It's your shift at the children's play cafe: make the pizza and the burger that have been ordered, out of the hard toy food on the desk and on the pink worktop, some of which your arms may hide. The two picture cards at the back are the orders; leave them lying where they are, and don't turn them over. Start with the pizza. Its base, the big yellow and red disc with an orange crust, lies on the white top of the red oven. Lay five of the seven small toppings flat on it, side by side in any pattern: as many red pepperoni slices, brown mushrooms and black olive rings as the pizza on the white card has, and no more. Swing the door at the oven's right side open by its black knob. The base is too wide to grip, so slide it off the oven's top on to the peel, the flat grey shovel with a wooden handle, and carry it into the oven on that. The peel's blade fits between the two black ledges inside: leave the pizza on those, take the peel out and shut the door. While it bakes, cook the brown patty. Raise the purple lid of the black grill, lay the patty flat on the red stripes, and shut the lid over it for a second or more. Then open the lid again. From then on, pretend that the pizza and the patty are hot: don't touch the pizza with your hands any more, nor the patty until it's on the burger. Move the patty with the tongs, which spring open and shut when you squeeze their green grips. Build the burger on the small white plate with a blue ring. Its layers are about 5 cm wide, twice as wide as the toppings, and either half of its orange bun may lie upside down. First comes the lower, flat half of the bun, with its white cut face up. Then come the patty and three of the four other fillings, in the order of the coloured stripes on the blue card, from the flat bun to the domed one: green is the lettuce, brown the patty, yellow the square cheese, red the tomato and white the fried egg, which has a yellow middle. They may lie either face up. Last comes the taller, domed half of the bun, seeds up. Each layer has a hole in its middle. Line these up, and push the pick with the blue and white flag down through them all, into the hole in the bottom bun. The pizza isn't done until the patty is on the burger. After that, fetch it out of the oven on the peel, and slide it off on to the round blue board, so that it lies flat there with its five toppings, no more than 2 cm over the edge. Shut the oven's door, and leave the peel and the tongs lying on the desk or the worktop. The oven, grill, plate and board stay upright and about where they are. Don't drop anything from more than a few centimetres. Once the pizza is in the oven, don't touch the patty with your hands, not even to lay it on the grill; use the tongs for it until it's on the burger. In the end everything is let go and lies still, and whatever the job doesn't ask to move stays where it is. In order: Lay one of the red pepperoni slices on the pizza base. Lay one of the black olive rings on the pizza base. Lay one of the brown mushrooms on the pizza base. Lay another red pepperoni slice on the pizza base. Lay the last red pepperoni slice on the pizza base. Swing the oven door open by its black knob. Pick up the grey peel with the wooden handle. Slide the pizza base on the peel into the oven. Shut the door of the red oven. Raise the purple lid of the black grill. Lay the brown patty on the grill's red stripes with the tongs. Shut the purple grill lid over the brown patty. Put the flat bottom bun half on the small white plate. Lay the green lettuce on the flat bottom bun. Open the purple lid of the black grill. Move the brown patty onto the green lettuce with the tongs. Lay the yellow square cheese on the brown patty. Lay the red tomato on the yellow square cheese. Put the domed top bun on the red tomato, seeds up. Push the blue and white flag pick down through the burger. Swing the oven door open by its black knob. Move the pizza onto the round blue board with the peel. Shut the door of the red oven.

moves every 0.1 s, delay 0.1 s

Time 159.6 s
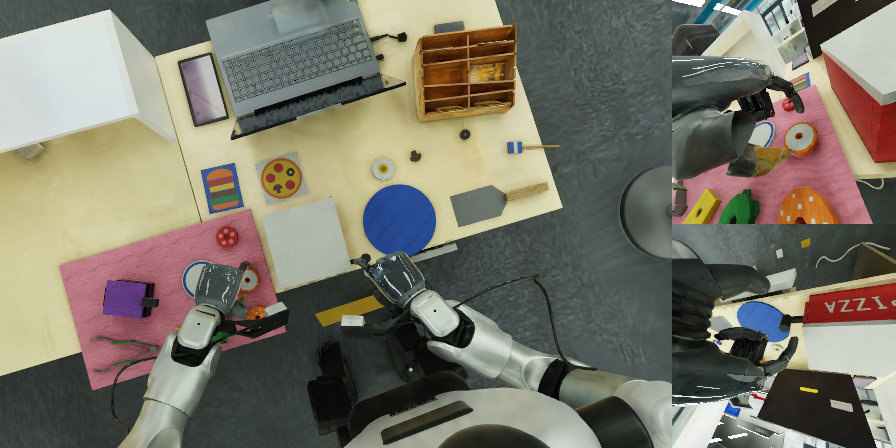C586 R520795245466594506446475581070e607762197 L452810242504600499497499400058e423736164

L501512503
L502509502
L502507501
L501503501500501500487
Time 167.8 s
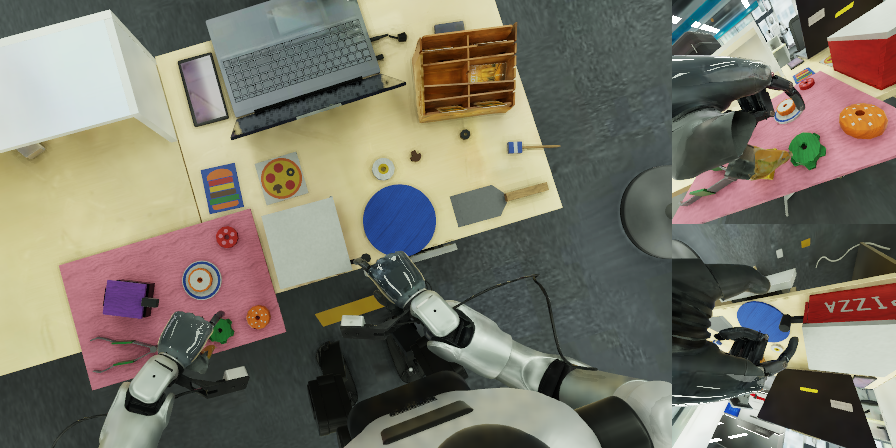C586 R520795245466594506446475581070e607762197 L437803215505600499479500402064e412722147

L501501498
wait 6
L500511501
L500522501
L502524501
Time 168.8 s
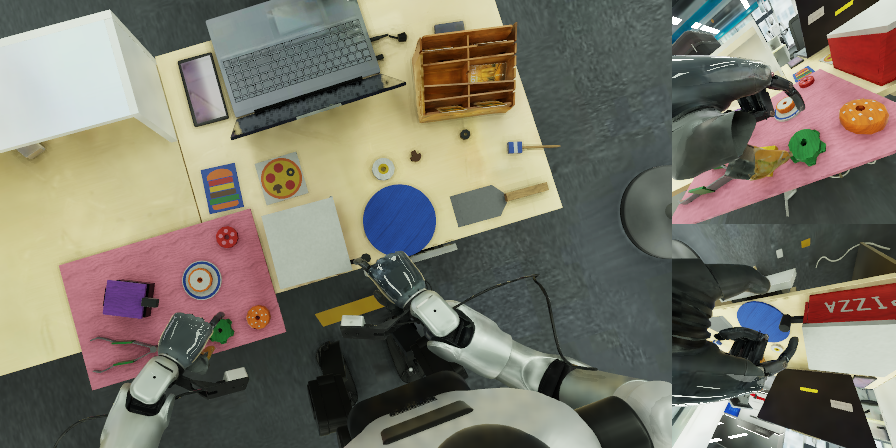C586 R520795245466594506446475581070e607762197 L436808215504600499479500402064e413724147

L503521501
L503514501
L503509500
L501504500500500500490
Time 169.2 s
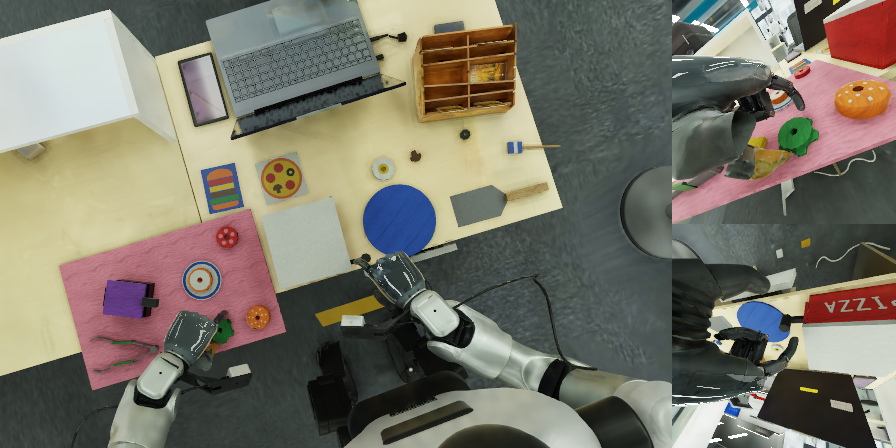C586 R520795245466594506446475581070e607762197 L437814215505600499478500402064e416728149

L501502500499500500490
L500501500499500500483
L500501501500500500487
L500501501500500500483
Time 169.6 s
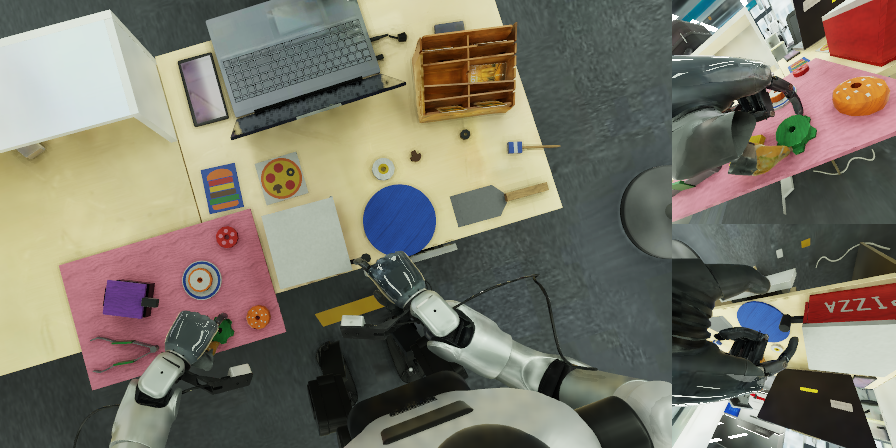C586 R520795245466594506446475581070e607762197 L437814215504600498478499402048e416729150

L500502501500500500487
L500501500500500500488
L500501500500500500488
L498486504
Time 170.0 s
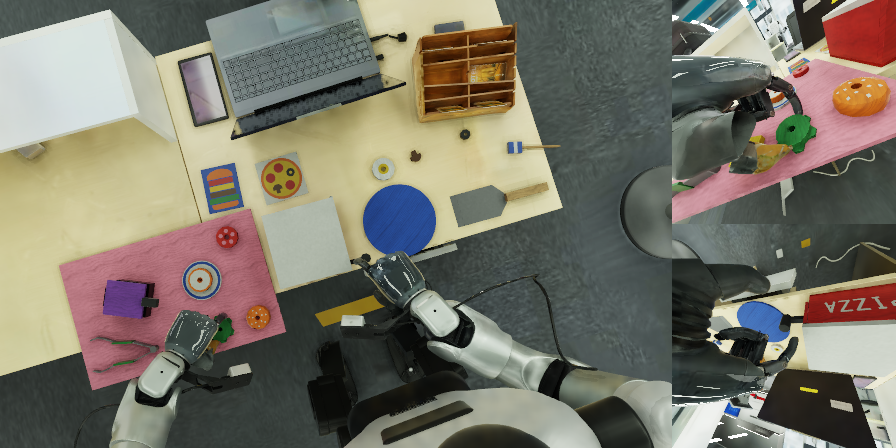C586 R520795245466594506446475581070e607762197 L437814215505600499478500402048e415728150

L497471509500498500490
L490465521501496501490
L485470527500495501490
L490482520
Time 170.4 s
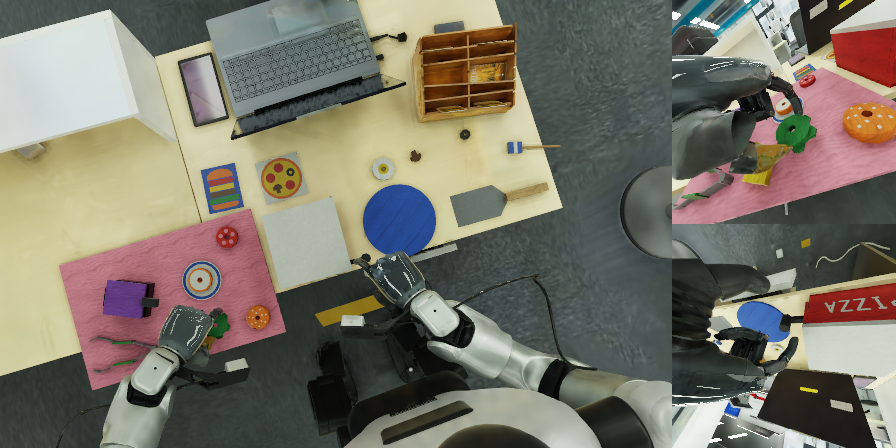C586 R520795245466594506446475581070e607762197 L435804221505600497483498402048e413724149

L496492508
hold
hold
L498502505e501502504
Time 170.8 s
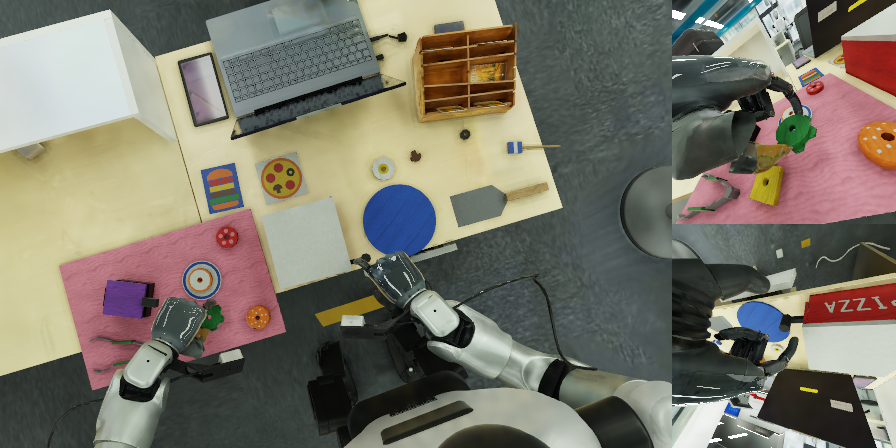C586 R520795245466594506446475581070e607762197 L434802223505600498483499401048e413724152

L492506516500498500490e504507513
L488509530501497500490e508512524
L487508540501496500490e511514533
L489505544501496499490e513513537
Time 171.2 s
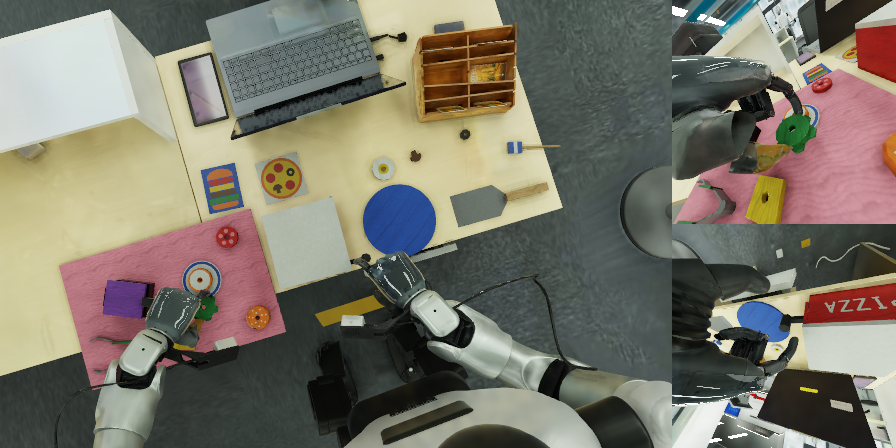C586 R520795245466594506446475581070e607762197 L429805232504600498488498401048e415726158

L492502540501497499490e512509534
L496499528e509505524
L500498514e504502511
L501499505
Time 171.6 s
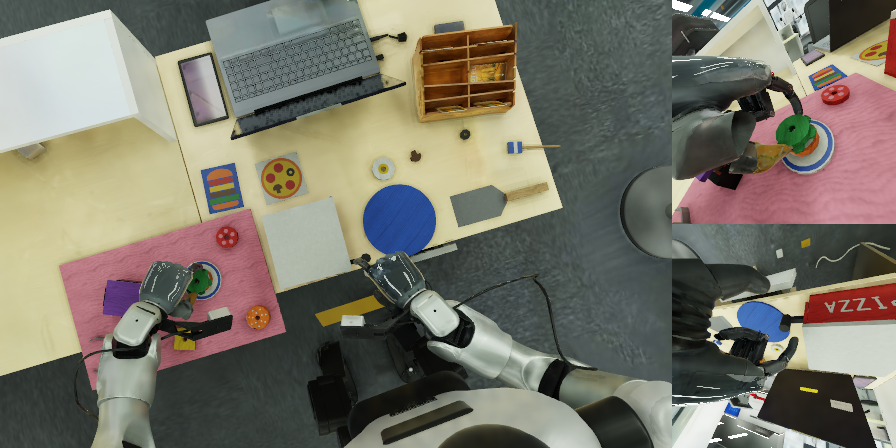C586 R520795245466594506446475581070e607762197 L426806243505600499490499400048e418729168

hold
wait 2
L500504498
L501508496
L502509497
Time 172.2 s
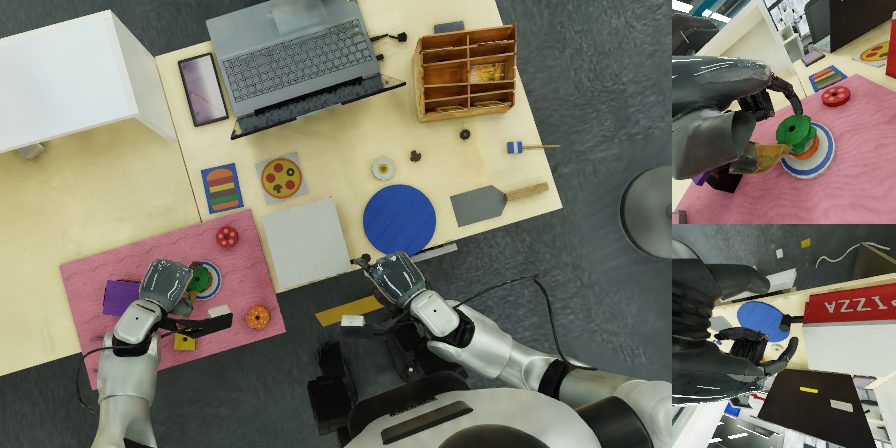C586 R520795245466594506446475581070e607762197 L426807243505600499490499400048e419730168

L502507498
L501504500500500500514
L501502499500500500505
hold
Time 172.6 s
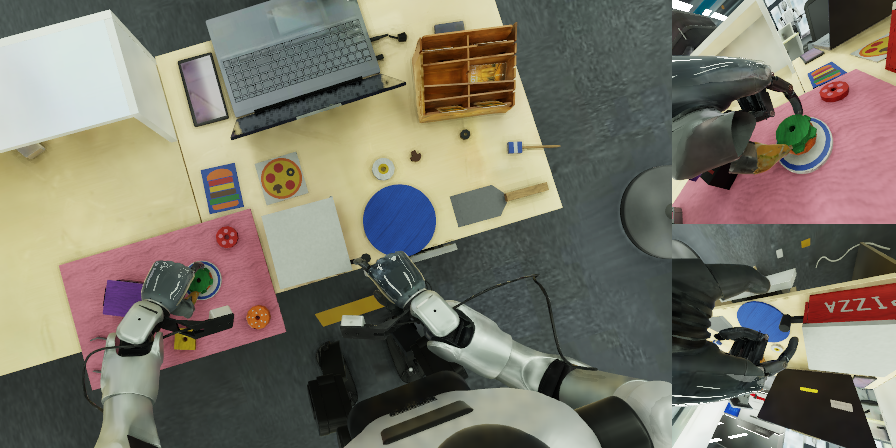C586 R520795245466594506446475581070e607762197 L426809242505600499491499400049e419731169

hold
hold
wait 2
L500500500500500500510
L500500500500500500510
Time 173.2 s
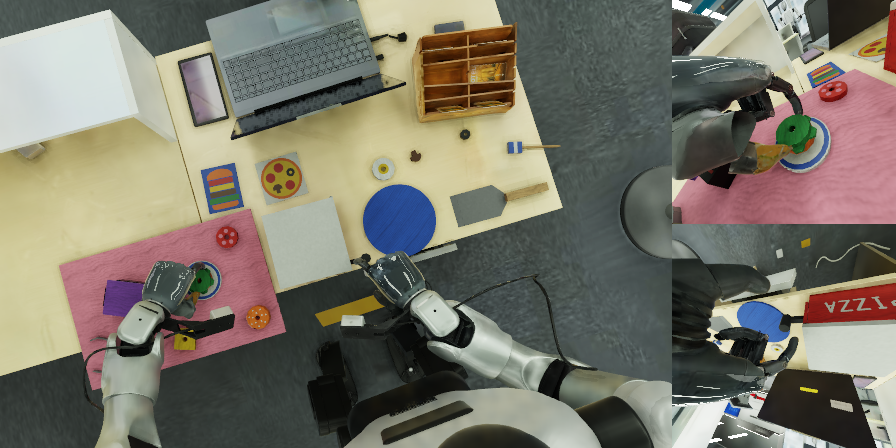C586 R520795245466594506446475581070e607762197 L427809242505600499490499400049e420731169

L500499500500500500516
L500499500500500500514
L499500500500500500508
hold
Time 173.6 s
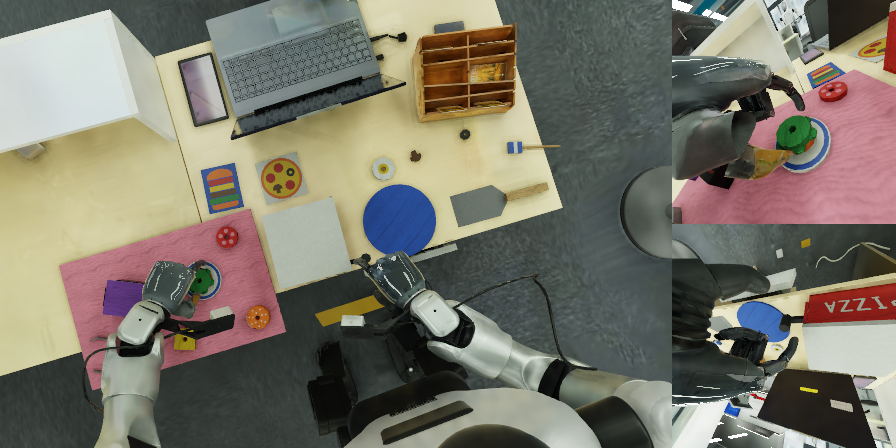C586 R520795245466594506446475581070e607762197 L426809242505600499490499400064e419730168

L500489500
L501477500
L497482501
L495493501
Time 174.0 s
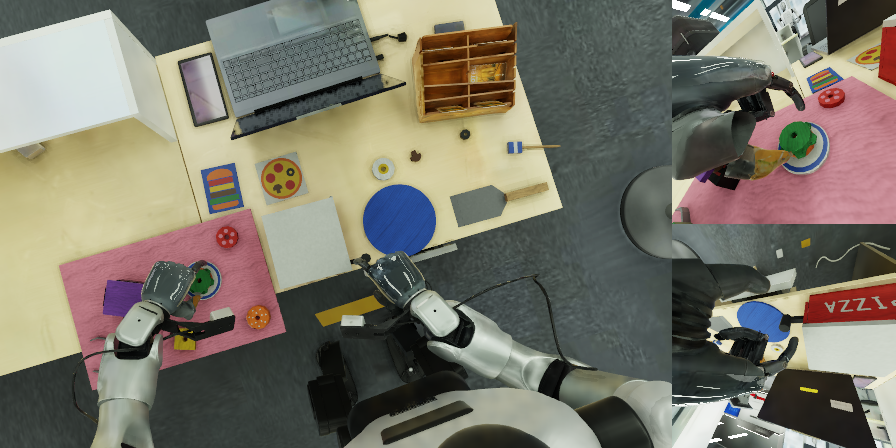C586 R520795245466594506446475581070e607762197 L427803242505600499490499401064e417728166

L499499500
L499499500
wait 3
L488493495500500503495
L477486490501500507495
L469483488501500509491
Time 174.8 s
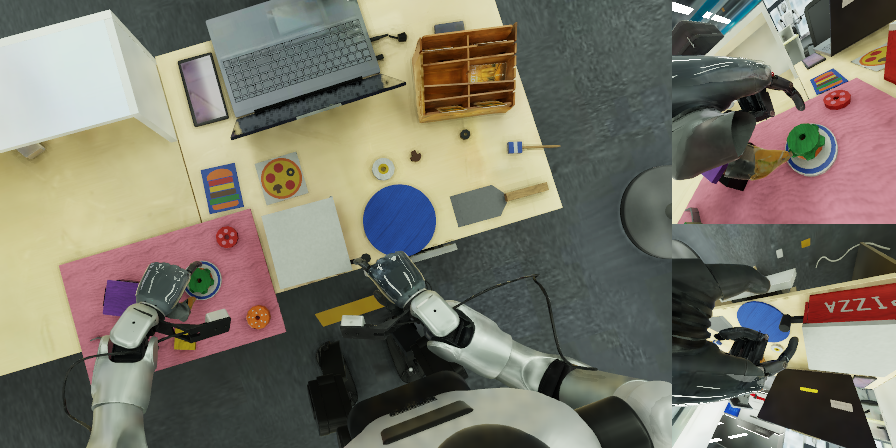C586 R520795245466594506446475581070e607762197 L423801240501600499490499400064e415725164

L468483487501500509492
L471485488501500508489
L475487489501500506493
L480489492501500505500
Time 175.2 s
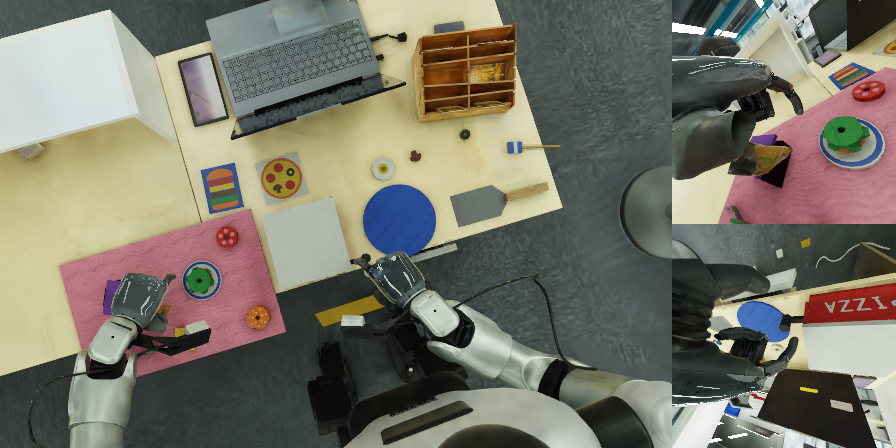C586 R520795245466594506446475581070e607762197 L412795235490600500490499400050e411720159

L489493495501500503500
L492495497501500503493
L491495497500500503493
L491495496
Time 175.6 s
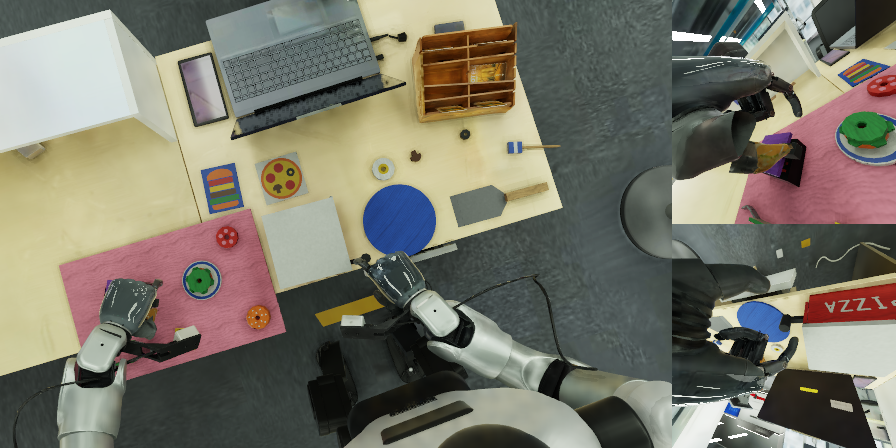C586 R520795245466594506446475581070e607762197 L407792234486599501490499400043e409717156

L493495497500500502500
L494496497
L494497498501500502500
L495497498
